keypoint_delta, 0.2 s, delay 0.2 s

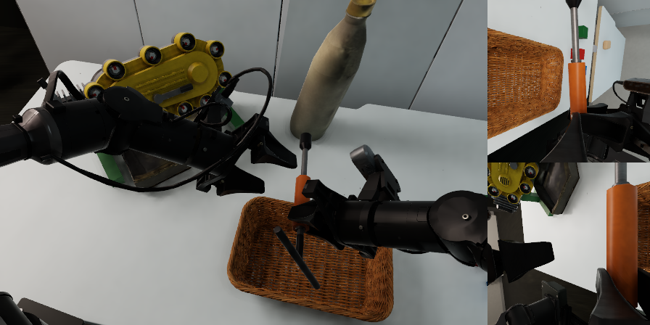R 96 485 266, -64 65 39, 63 75 -20, 26. L 46 421 306, 86 51 1, 51 -86 -2, 69. Camera 715, 1 79 61, 100 -2 0

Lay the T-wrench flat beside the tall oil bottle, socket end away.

R578498545575570494551520506 L490510501500508497489511494
